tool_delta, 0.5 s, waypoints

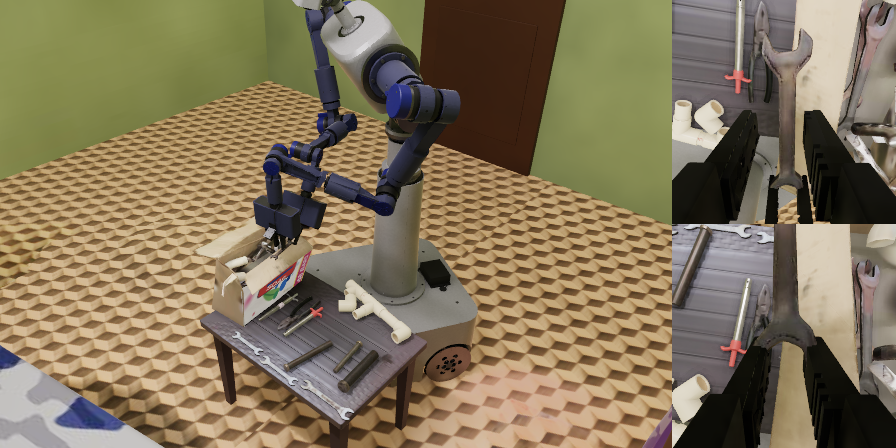R -140 1146 1583, -29 86 -43, -83 0 56, 15. L -177 1117 1521, 2 100 4, -83 -1 56, 20. Base. Head 0 75. Camera 1408, 0 56 83, 100 0 0

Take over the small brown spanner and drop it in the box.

R475592520499488503485 L500405559491503523501 B500500499 E500499
